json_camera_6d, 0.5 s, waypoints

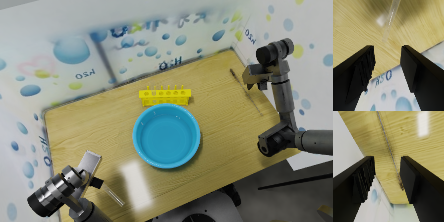R 383 -112 923, 8 27 96, -99 12 5, 36. L -266 227 714, -24 30 92, -36 85 -38, 37. Camera 891, 0 -41 -91
{"right": {"position": [0.383, -0.112, 0.923], "rotation": [0.103, 0.954, -0.281, -0.992, 0.120, 0.045], "gripper": 0.036}, "left": {"position": [-0.266, 0.227, 0.714], "rotation": [0.902, 0.421, 0.098, -0.358, 0.855, -0.376], "gripper": 0.037}}

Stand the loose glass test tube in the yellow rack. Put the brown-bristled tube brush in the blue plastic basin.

{"right": {"position": [0.369, -0.119, 0.970], "rotation": [0.426, 0.880, -0.212, -0.905, 0.420, -0.075], "gripper": 0.028}, "left": {"position": [-0.194, 0.313, 0.776], "rotation": [0.801, 0.570, -0.182, -0.588, 0.695, -0.414], "gripper": 0.036}}
